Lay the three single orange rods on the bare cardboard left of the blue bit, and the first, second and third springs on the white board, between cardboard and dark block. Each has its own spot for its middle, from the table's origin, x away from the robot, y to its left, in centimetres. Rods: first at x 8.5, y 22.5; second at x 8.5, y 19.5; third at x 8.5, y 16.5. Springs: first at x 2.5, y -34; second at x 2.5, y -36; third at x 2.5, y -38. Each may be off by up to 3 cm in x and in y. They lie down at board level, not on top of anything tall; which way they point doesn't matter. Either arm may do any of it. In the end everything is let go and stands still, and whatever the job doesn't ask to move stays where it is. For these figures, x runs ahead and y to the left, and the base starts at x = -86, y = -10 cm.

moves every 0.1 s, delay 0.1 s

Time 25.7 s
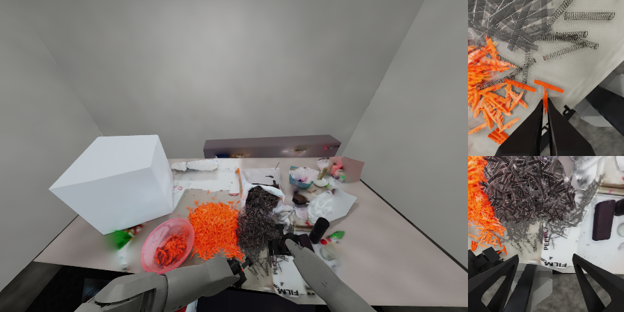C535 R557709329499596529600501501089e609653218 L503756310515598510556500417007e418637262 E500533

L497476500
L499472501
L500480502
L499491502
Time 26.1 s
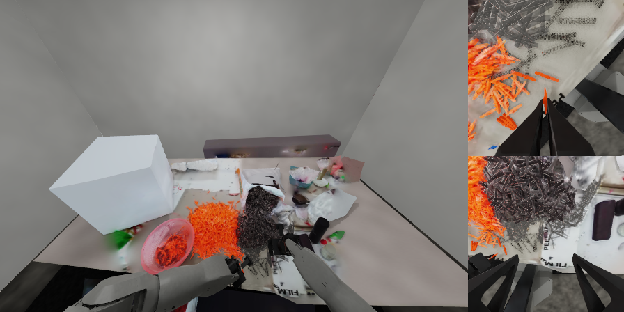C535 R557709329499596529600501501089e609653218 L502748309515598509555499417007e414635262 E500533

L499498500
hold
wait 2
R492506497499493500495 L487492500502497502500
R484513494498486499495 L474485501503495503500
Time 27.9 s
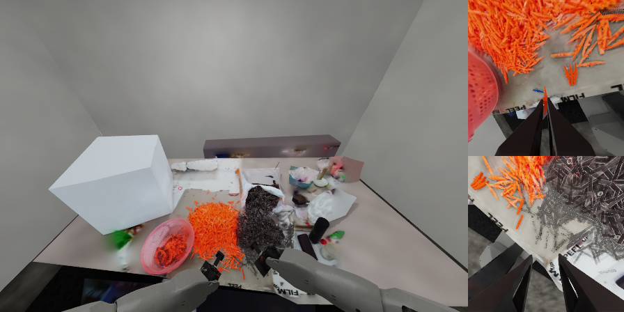C535 R533730316486598513574502567041e624638253 L459741314480591537583536457007e396631243 E500533

R480516509501486499492e484489538 L463504502504492504500
R475516507501492500500e479497528 L469507500501497502500
R475514503501497500500 L473505503e494498489
R483509500 L481502504501499501500e497500489
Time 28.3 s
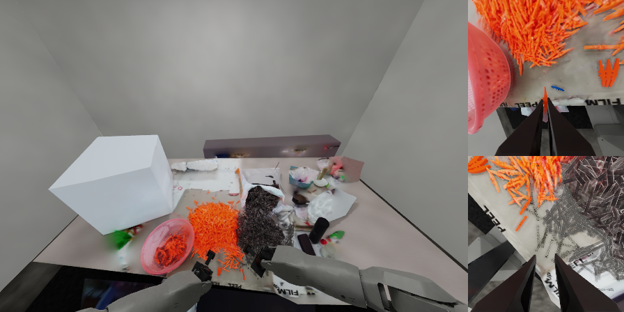C535 R527738317487598511563500578031e619634265 L447742315473588540585541467007e393630240 E500533

R491511500e491497512 L488506501
R496513499e493495513 L494512496
R498510504 L495509501
R497504510 L497506504
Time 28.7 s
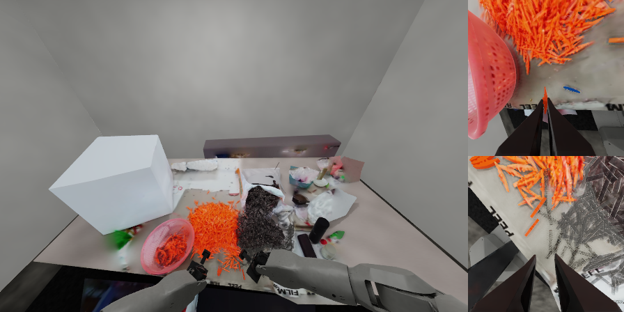C535 R523744314486599509562502578031e615635268 L440744316471587539584543468007e393630238 E500533

R497505506 L499505504
R495505501 L499504503e505505495
R495506500 L499504503e505505494
R497507499e495498505 L499504502
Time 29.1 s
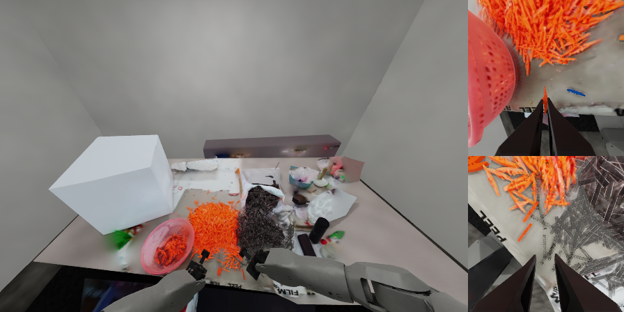C535 R523746317486598511563500578031e613635269 L438746318471587540584543468007e394631238 E500533

R498505499e496498505 L501507496
R498501501 L502503498
R498497506 L503500501
R499497505 L503500501
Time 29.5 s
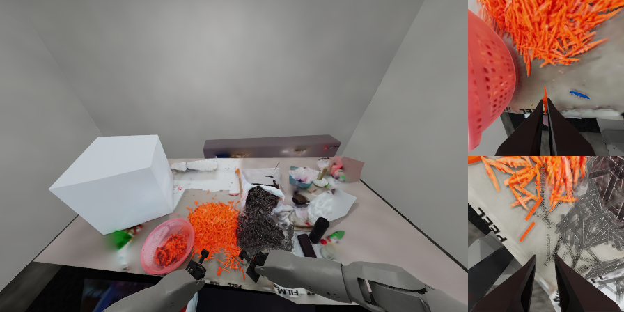C535 R522748315486599510562501578031e612636269 L438747318471587540584543468007e394632237 E500533

R499498503 L503500501
R499498503 L503499501
R499498502 L502499500
R499498502
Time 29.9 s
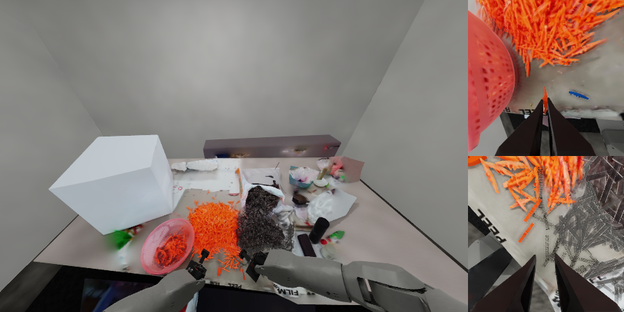C535 R522748315486598510562500578031e611635270 L438748318471587540584543468007e395632237 E500533

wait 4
R500509500500499500500 L498507503
R501519501 L497515506499499499500
R501519500 L497515507
R500514499 L499511505
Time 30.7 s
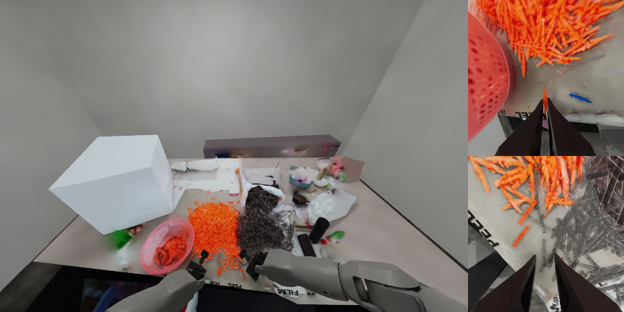C535 R523752317486598512562499578031e609636270 L437752318472588538585541468007e396633238 E500533

R499509497 L498506506
R499506496e497505492 L498503505
R500503496500500501495e499504492 L498501503501500501514e503503497
R501503494499500500495 L499500502501500500509e502502496
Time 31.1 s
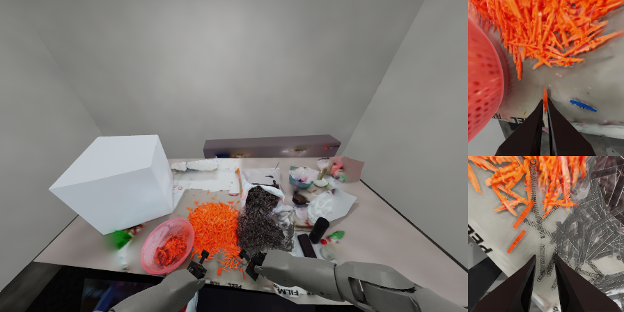C535 R522755318486598513562499579030e607637270 L437755320472588539585542468009e398635239 E500533

R502502493499500500490 L500499501500500500505
R501501497499500500490 L500500497
R502501497499500500490 L499500498
R501500497499500500492
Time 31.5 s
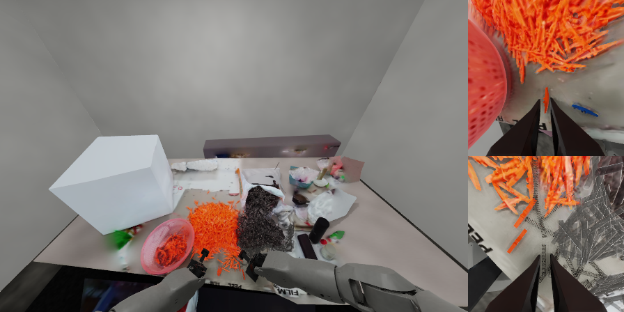C535 R522755317486598512562499579015e607638269 L437754321472587540585542469016e399635238 E500533

R501500498500500500494
R500500498500500500495
R501500499500500500495
R500500498500500500495
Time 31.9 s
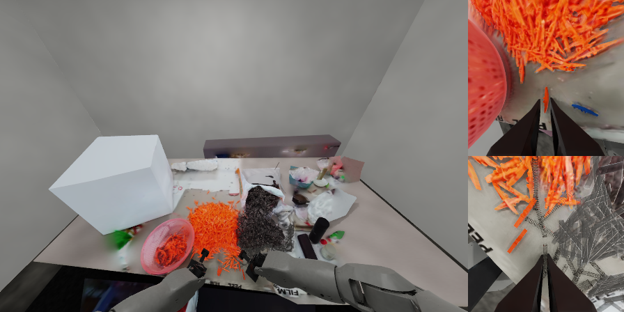C535 R522755317485598512562499579006e607638269 L437754321472587539585542469016e399635238 E500533

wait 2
R500500499499500500505
R500492499 L502493497
R500484499 L504486494
R499473500 L508478489
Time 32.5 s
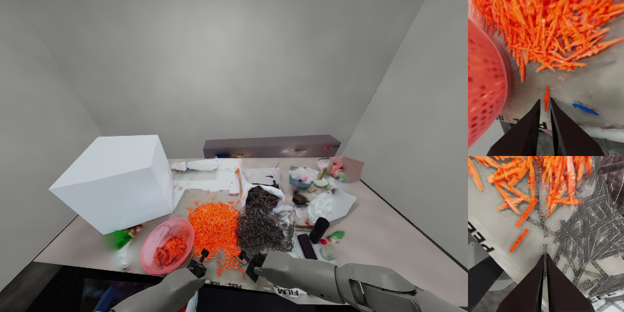C535 R521754316485598511562500579005e608638269 L438753320471587539585542468016e398635238 E500533

R503468505 L507473487
R505479505 L502482491
R504490507 L499493496e497498492
R502496505 L498499499e500501495
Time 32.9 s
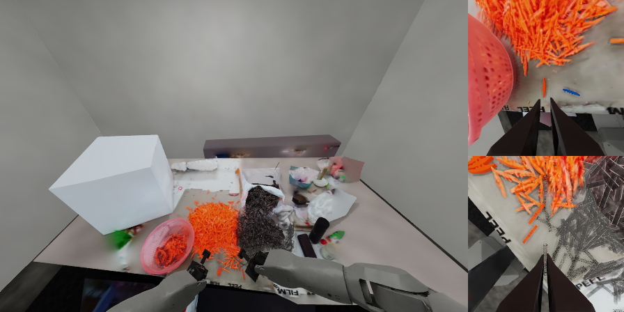C535 R521746315484598511561501579005e612636268 L440746317472587539585542468016e395632235 E500533

R501497504
R501498503 L502501497
R500498503
R500498502
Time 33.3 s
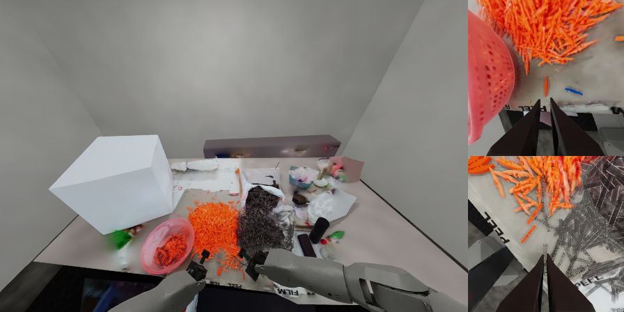C535 R521746316485598511561501579005e612636268 L440746317471587539585542468016e395633234 E500533

hold
hold
hold
R511493498500503500500 L513493497499495496514
R522487496500507500500 L527487493498491493514
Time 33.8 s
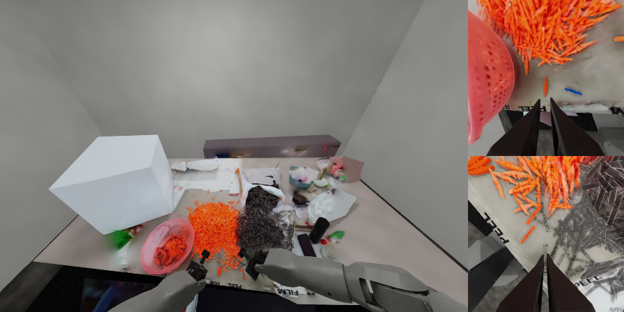C535 R521745317485598511562500578005e613636268 L440746317471588539586542469019e395633234 E500533

R524489496500507499500 L527487492498492493509
R528496492500509499500 L533491491498493493500
R526496490499512500500e521492489 L533493491497490492500
R520495490499511501500e518490495 L531494493498491493500e517515487
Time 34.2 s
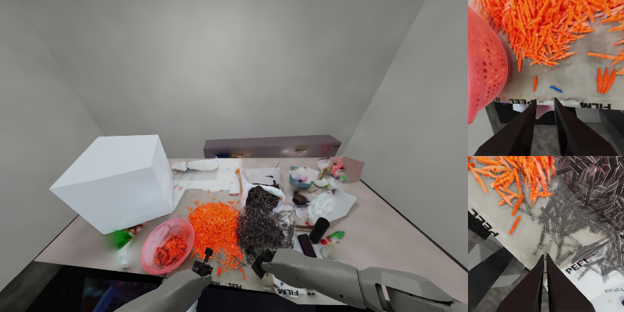C534 R534738314488598514572499570005e623631262 L453738312475591533592533480030e401632230 E500533

R524496496500511500500 L535495496498492492500e522517487
R528495504502513499500 L538500493497490492500
R524498498500511500500 L535502492497492493500
R525503490499510500500 L537501495498492492500
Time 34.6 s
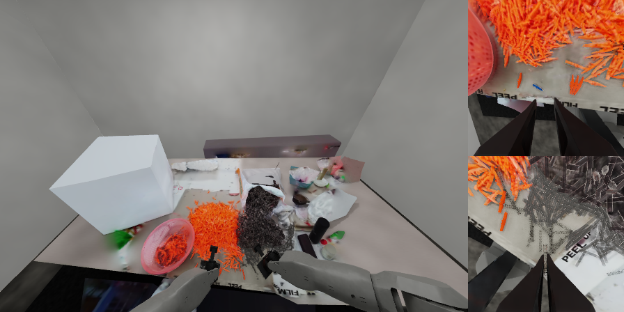C534 R543736315490598516582499557005e629628258 L465736312480594527597522492030e408638226 E500533

R526503489499512500500e516494488 L536500498498490492500
R523500494500511500500e514493492 L529499500498490493500
R525499498500511500500 L532500499498491493500e543523475
R527498500501513500500 L536501497497490492500e568531455
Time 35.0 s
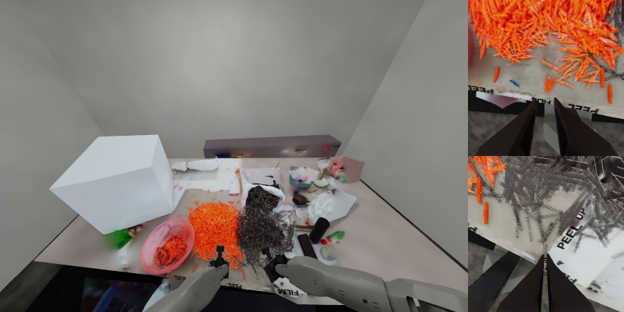C534 R552737311492598516590500544005e635627254 L478736312487596523599512504030e418644224 E500533

R523499496500511500500 L536504491496490493500e570529455
R525502491499511499500 L548508483495490491500e579526456
R525502492500512500500 L552507484495489491500e584522461
R522500496501511500500 L549504489496489491500e578516469
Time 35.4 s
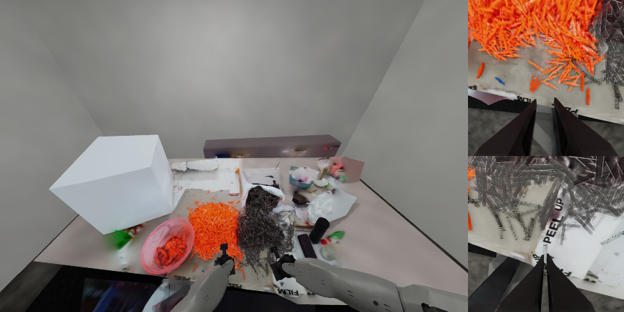C534 R561737311495598517596500528005e639625249 L487736313492597521599505513030e436652214 E500533

R527502495500509499500 L551504492497492494500e574511478
R525503494499507500500 L551504493497495496500e566507485
R524503495500505500500 L549503495498498497500e556504492
R521502497500504500500 L542502495e541501496
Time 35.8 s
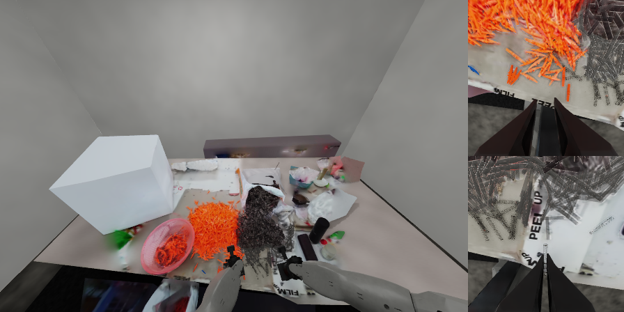C534 R570738310497598518599500517005e643624246 L501738311495598518598501521030e456656208 E500533

R514506499 L527506497
R509509500e499503494 L510509500
R507510501e497504495 L498512501
R505510497 L500508501e509499500
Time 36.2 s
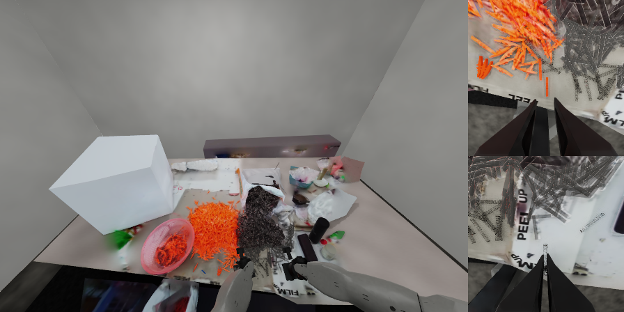C534 R576740311498598518599499514005e645623244 L512741309498599516598499521030e466656208 E500533

R500508496 L502505503e511499500
R500507498 L506504501
R501506500 L508505499
R502506500 L505506500
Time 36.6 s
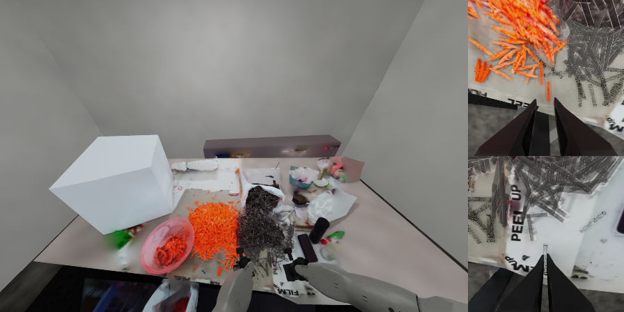C534 R578743310498598518599500514005e644624243 L512743310497598517598500521030e469656208 E500533

R502505500 L502504500
R500502500
L500498503
R497500499 L500498502
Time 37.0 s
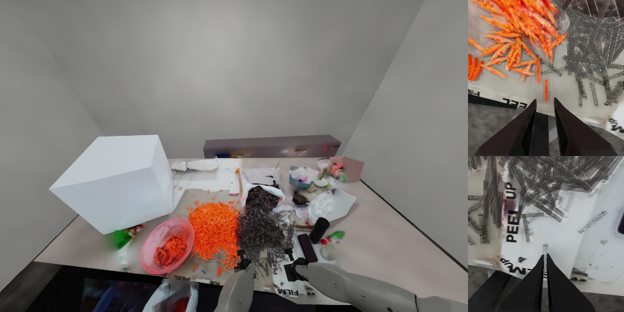C534 R579744310498598517599499514005e644624243 L513745309497599516598500521030e469656209 E500533

R497500499
R497500499
hold
hold
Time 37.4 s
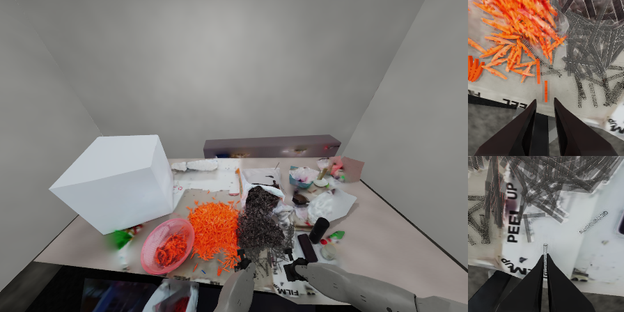C534 R578744310498598518599500514005e643624243 L513745310497599517598500521030e469656209 E500533

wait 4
R500507504 L500508502
R499516508 L500517504500499501500
R499517509 L499518503
R496512508 L500512503
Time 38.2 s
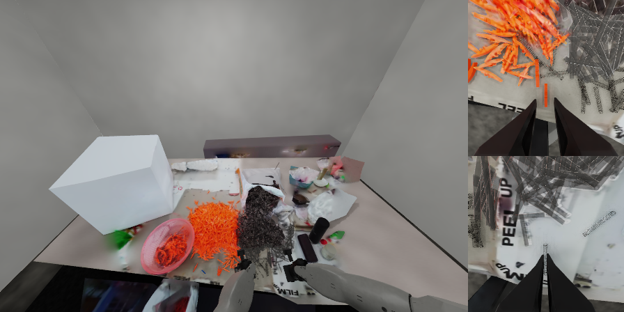C534 R579749311498599517599500514005e641626244 L513750310496599517598500522030e470656211 E500533

R498505507 L501507501
R500503506 L500504501
R501500504501500500514 L500502500500500500495e505499498
R502500502500500500512 L500501500500500500495e505499498
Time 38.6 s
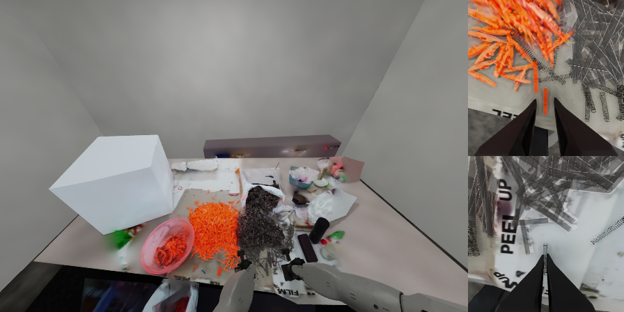C534 R577752313497598518599500514007e638628245 L513752311496598517598501521029e470656213 E500533

R502499500500500500508 L502499499500500499490
L500499499500500500490
L499500499499500500490
R501499501 L499500499499500500492
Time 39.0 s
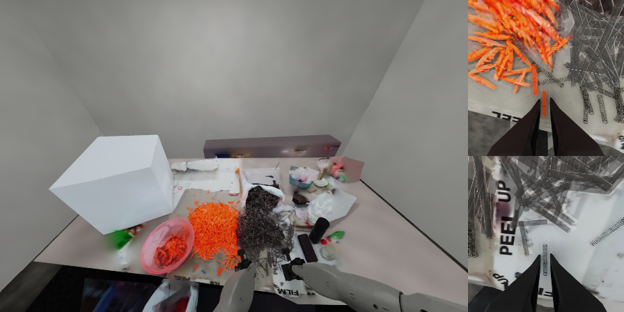C534 R577752313497598518599500514016e638628245 L513752312496598518598500522014e472656213 E500533

L499499500500500500494
L500499499500500500495
hold
hold
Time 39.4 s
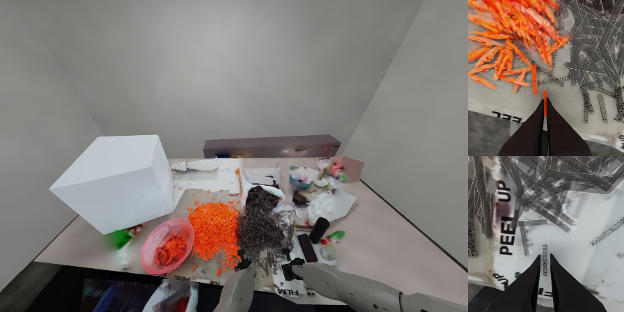C534 R577752313497598518599500514016e638628245 L513752312496598518598500521004e472656213 E500533

hold
L499499500500500500505
R500491499 L499492500
R501484498 L500484500
R500474496 L501475500
R505470495 L501470499
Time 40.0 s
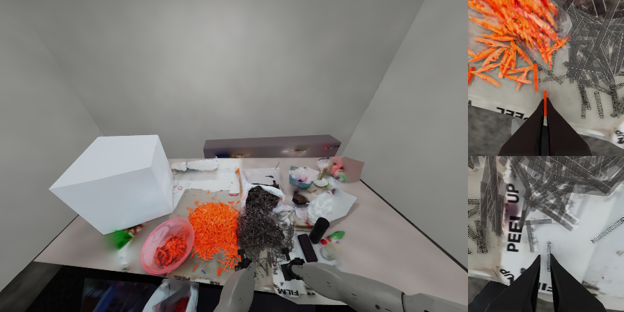C534 R576748312496598518599501514016e640627245 L513749312495598517598501521004e472656212 E500533

R506480497 L501480499
R505492498e504498493 L502493499e506499494
R503499498e500501495 L502500498e506499497
R500501496 L502500498
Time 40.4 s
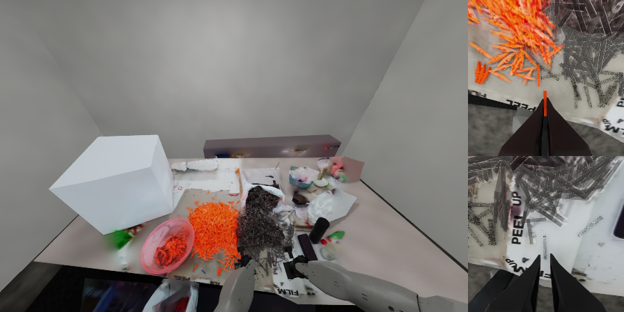C534 R578741313497598519599501514016e644624243 L513742312496598518598500522004e472656209 E500533

R499501496 L502500498
L501500498
hold
hold
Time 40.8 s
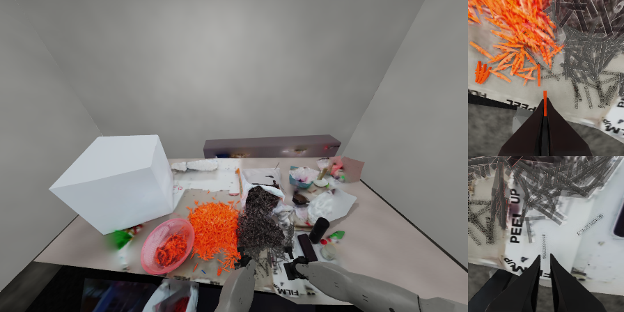C534 R578742312497598518599500514016e644624243 L513742312496598518598500522004e473656208 E500533

hold
hold
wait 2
R489493503500500500515 L487493499501502502500
R478488505501500500515 L473486498501504504500
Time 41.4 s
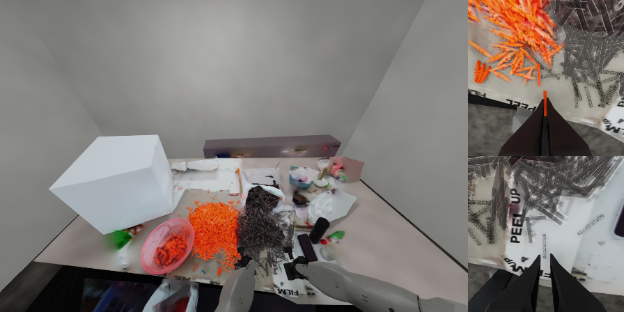C534 R578742312498598518599499514019e644624243 L513742312496598517598500521004e472656208 E500533

R477489505501500501509 L473488498501503504500
R471490506 L466493500502505507500
R470490509 L464492501503508509500
R473491510502500501500 L469493500502508508500e483498493
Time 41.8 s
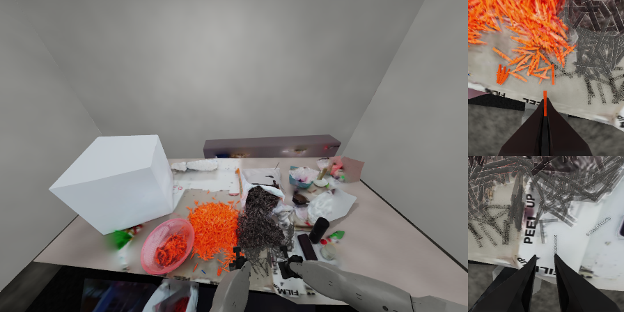C535 R567743315499598518599499514030e638630246 L501742313491598519599506514004e463660207 E500533

R467493512 L465496501502508509500e483498493
R466496511 L464499500503508509500
R470497510e479513504 L476499499502508507500
R467497512502500501500e477514504 L464500501502507509500
